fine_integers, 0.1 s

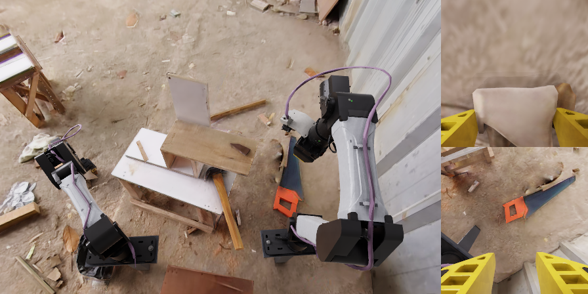R 199 -277 510, 24 7 -97, 74 -66 13, 35. L 403 583 10, 5 3 -100, 70 -72 1, 63. Camera -174 -24 1132, 53 -3 -85, -5 -100 0
19916,-27726,51000,28094,12784,3852,3528,40276,58252,990,-28992,-11769,-901,6273

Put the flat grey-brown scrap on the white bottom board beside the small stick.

19917,-27706,51006,28086,12805,3882,3489,40360,58401,6522,-28954,-11750,-782,5110
